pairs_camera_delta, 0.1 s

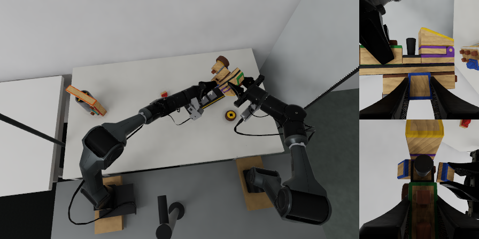R 202 -142 740, -67 -58 47, -69 72 -9, 31. L 126 -134 784, 87 -41 26, -21 17 96, 31. Camera 908, -2 -37 -93

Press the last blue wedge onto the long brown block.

R: position x=+0 y=+0 z=+0 rotation rx=+0.0 ry=+0.1 rz=+0.0 grip=-31 | L: position x=+1 y=+0 z=+1 rotation rx=-0.3 ry=-0.2 rz=+0.0 grip=-31
